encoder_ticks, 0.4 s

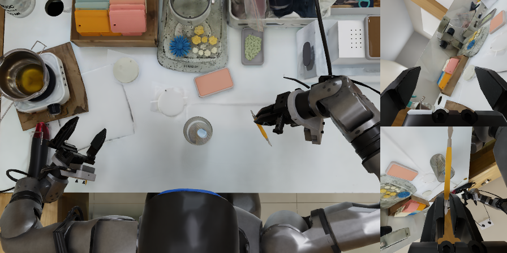R joints -113 -87 107 -13 -102 -37 -60, 214 -121 202, -14 62 -77, -86 30 41, 7. L joints 6 81 -36 26 35 -63 74, 199 248 134, 82 -57 7, -24 -46 -86, 81. Camera 149 -3 878, 7 3 -100, 1 -100 -3
759,1054,3270,1904,892,1626,1368,7,2119,2970,1634,2341,2443,1335,2891,81

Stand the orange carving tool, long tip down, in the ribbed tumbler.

939,1256,3186,1985,961,2044,1363,1,2119,2970,1634,2341,2443,1335,2891,82
